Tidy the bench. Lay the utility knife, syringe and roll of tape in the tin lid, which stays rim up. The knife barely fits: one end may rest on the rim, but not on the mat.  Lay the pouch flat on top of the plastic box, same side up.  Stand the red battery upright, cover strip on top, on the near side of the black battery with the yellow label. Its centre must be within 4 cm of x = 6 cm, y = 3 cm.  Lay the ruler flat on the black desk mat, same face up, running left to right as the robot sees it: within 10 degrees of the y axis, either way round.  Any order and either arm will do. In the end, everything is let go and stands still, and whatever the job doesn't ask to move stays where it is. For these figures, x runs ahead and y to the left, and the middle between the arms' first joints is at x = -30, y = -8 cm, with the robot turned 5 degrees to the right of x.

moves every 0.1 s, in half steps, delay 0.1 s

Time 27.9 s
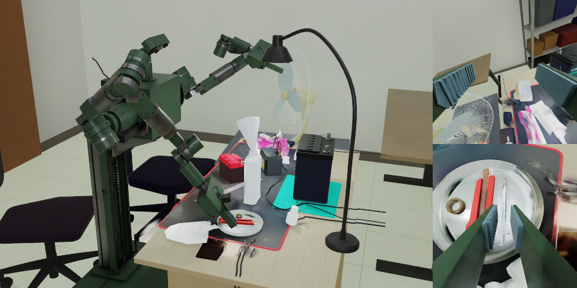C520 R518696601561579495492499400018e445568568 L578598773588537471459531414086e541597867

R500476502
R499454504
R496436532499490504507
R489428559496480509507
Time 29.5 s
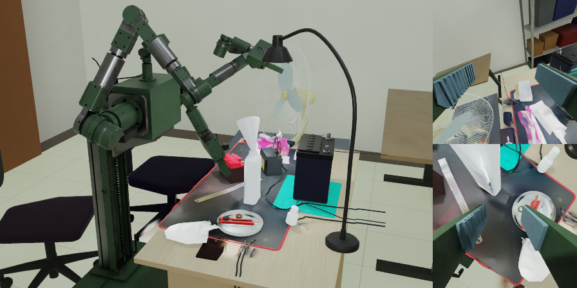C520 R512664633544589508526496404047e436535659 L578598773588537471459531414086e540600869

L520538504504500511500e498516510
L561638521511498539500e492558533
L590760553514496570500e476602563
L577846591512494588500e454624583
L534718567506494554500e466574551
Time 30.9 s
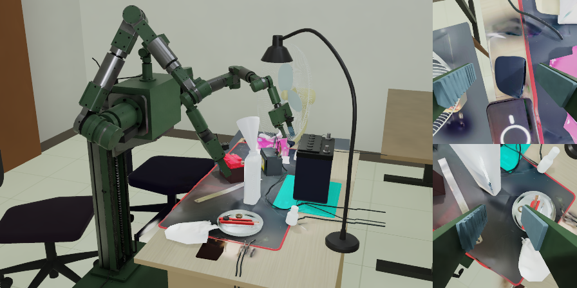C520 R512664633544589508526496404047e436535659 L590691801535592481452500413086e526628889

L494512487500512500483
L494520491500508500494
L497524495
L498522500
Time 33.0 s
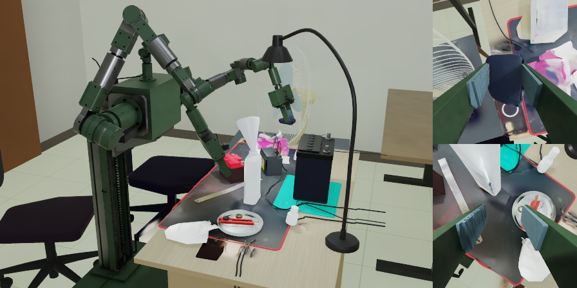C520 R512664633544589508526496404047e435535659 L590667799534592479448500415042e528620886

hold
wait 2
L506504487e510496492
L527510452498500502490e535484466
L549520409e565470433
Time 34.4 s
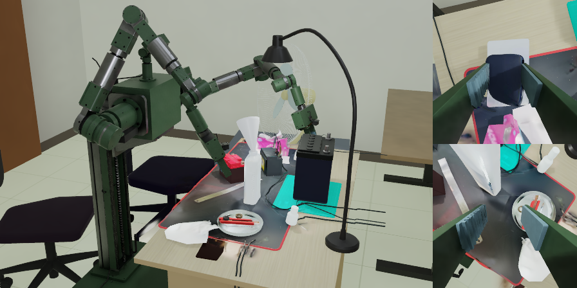C520 R512664633544589508526496404047e435535659 L610679751534592479448500415042e556607845

hold
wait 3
L501506494
L502512488
L500518490
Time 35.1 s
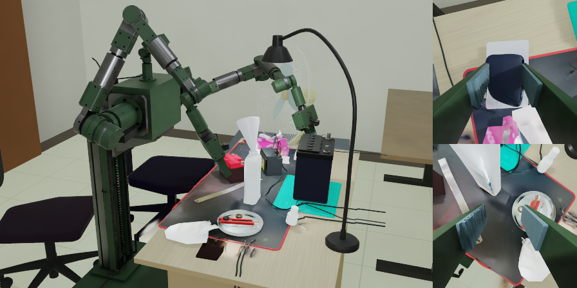C520 R512664633544589508526496404047e435535659 L611680751534591479448500414042e556607844

L499520496
L500518500
L500514500
L500506500500500498530
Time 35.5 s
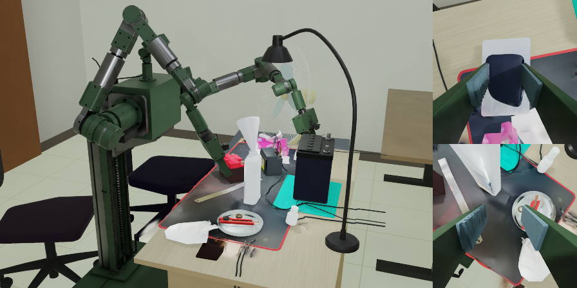C520 R512664633544589508526496404047e435535659 L611683750535591479448500414042e557608843

L500500500500500498530
L500498500500500500519
hold
L498480500
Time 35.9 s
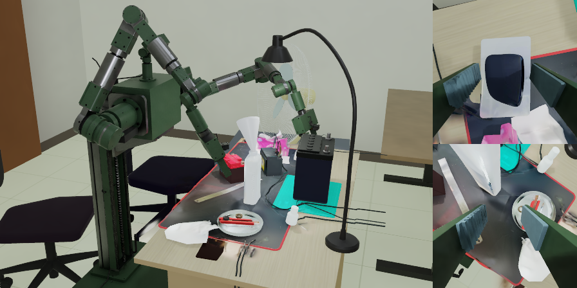C520 R512664633544589508526496404047e435535659 L611684750535591479448500414071e557608843

L498458500
L476440487502504502500
L454434475506510503500
L437432466507514505504
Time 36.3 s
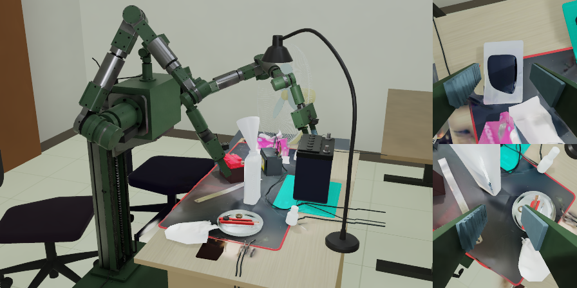C520 R512664633544589508526496404047e435535659 L607675748533592480447501415071e556604841

L430434463507516507500
L428434462507516505505
L426436462509516506500
L426436462509516508500
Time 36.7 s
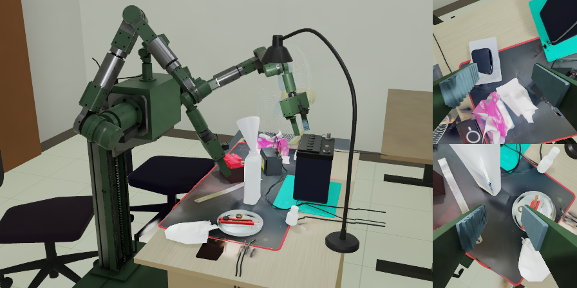C520 R512664633544589508526496404047e435535659 L593662741526595482438502422077e555594835

L426436460507516507500
L428436462507516505505
L426436462509516506505
L428436462509516506505
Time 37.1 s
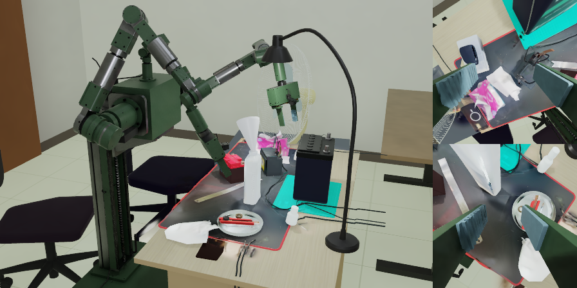C520 R512664633544589508526496404047e435535659 L577648733519597485429503430081e553584826

L428436462507516505500
L439448468507512505500
L450458474505510505500
L474478487504506503500
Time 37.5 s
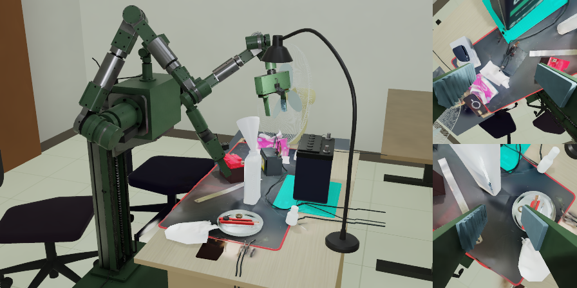C520 R512664633544589508526496404047e435535659 L562635725513598488421503438085e550575816

L492496497
hold
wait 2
L481522482502504500500e504506480
L430580440509514506500e514524425
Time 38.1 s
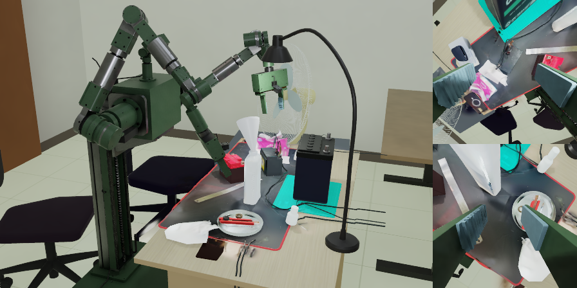C520 R512664633544589508526496404047e435535659 L560635724513599489420504440085e549575811

L363642404516526511500e516548367
L317670401518534513500e509566339
L310654426516532515500e499570353
L363602460510522512500e494552401
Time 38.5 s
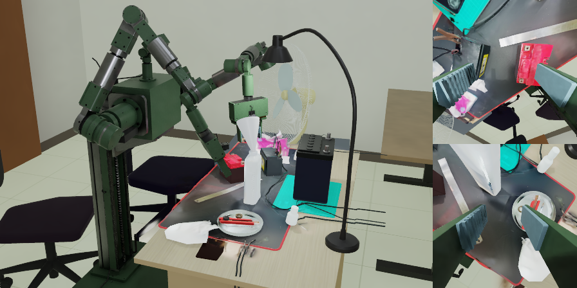C520 R512664633544589508526496404047e435535659 L531663706504600497411502455085e551583789

L441542487503510505500e497522461
L491508496
hold
hold
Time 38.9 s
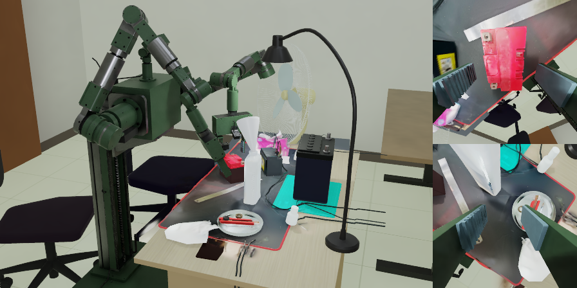C520 R512664633544589508526496404047e435535659 L519672703500600500408500462085e551589778

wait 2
L500510502500496500500
L500520502500492502500
L500526502
L500528502500496500500
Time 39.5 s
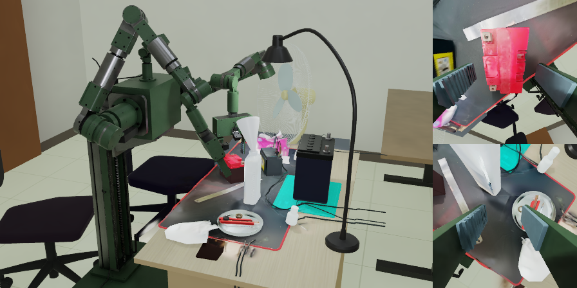C520 R512664633544589508526496404047e435535659 L519674703500600500409500459085e551590778

L500526500
L500526500
L500526500
L498526500
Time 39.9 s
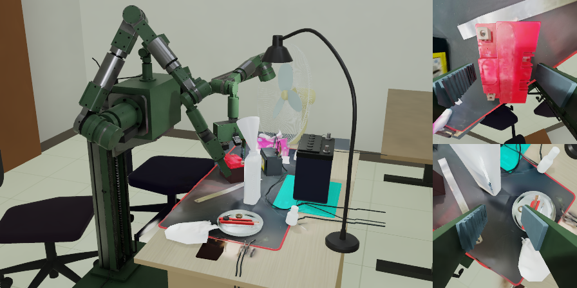C520 R512664633544589508526496404047e435535659 L520680703500600499410500457085e552593778

L498526500
L500526500
L500522500
L500518500
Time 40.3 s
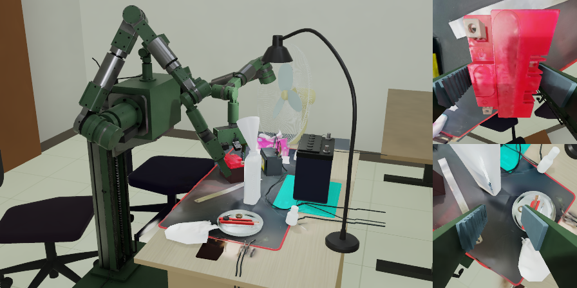C520 R512664633544589508526496404047e435535659 L519685703500600499410500457085e553596777

L500510500500500500468
L498504502500500500468
L498500502500500500483
L500500500500500500484
